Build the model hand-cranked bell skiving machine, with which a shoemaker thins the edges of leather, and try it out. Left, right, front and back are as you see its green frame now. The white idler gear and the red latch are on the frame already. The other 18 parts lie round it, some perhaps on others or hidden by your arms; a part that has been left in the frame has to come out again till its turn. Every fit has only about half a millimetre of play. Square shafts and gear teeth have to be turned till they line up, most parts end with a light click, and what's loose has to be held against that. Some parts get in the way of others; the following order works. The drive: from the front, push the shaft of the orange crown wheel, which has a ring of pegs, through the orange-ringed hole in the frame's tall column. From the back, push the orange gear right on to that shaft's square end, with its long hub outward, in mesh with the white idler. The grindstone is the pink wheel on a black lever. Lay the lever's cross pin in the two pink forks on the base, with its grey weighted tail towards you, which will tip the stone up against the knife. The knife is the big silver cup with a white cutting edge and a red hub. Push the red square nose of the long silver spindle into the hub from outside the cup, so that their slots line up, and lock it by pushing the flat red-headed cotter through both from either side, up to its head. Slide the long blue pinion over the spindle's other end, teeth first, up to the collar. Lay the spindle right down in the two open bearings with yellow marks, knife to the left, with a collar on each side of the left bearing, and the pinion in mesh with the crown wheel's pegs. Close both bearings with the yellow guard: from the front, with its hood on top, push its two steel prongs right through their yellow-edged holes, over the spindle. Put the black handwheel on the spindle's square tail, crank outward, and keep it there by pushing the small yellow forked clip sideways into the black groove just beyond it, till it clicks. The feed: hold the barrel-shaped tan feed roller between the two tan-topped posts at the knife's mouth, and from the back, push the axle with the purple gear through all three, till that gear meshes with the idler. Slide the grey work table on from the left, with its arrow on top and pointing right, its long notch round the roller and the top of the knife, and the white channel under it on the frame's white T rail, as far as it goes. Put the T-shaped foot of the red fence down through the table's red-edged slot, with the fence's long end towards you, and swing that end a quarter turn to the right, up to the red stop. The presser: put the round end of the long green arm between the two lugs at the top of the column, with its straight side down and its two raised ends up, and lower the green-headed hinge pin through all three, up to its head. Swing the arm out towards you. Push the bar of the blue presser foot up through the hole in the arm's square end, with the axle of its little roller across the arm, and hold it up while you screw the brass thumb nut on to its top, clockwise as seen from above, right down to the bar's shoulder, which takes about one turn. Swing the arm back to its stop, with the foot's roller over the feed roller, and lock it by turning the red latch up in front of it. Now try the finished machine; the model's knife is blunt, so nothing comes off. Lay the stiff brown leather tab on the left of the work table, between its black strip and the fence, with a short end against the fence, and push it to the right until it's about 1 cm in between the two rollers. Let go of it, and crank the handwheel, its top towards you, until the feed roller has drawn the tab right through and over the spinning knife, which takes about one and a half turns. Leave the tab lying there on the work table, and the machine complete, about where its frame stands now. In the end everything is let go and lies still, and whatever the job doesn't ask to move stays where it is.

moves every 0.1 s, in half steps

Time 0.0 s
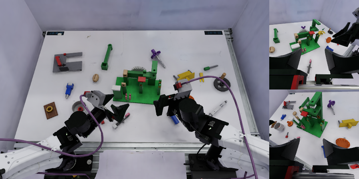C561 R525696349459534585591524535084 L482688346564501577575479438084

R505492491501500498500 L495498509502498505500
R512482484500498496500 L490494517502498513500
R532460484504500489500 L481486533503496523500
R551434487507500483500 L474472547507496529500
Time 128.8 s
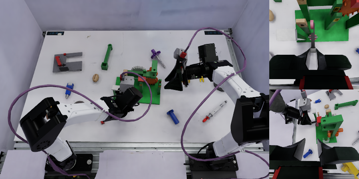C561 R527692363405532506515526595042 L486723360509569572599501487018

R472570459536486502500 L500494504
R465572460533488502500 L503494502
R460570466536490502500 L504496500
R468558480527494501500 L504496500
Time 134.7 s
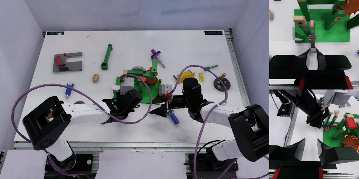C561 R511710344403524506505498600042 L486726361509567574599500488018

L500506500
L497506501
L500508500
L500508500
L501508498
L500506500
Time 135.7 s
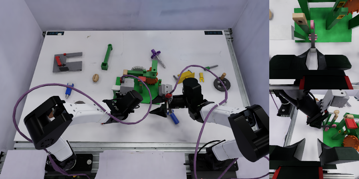C561 R511709344403524506505498600042 L486728361508567574599500488018

L503502499
L503504499
L503504499
hold
hold
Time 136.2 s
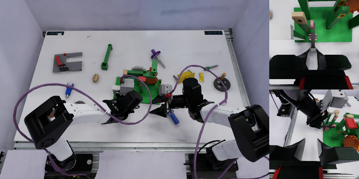C561 R511709344403524506505498600042 L486728361508567574599500488018

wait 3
L501504503
L501508503501498498490
L501512503
L502512501
L499512502
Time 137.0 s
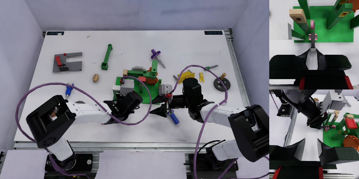C561 R511709344403524506505498600042 L486730361508567574599500489018

L499508502
L500506500
L500504500
hold
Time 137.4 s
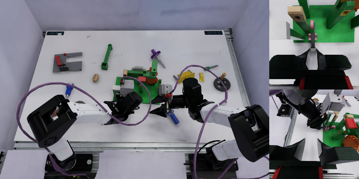C561 R511709344403524506505498600042 L486731361509567574599500489018

hold
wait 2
L500502500498500499523
L500502500498500499523
L500502500498500499522
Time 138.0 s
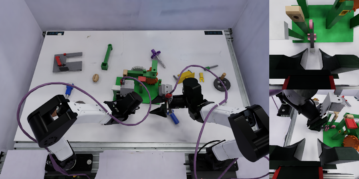C561 R511709344403524506505498600042 L487731361510567574599499488039

hold
L497496501
L501492498502498501500
L503486499503498499500
L505482498
L503482502
L503484502
L503482502
L503482502
L503476499
L500470496
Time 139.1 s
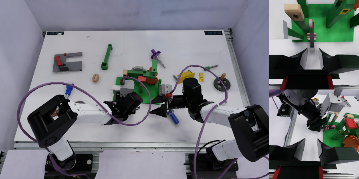C561 R511709344403524506505498600042 L486731360510568573599499488040

L496452486
L494432478504498500500
L476430482503486499500
L456438489500474500500
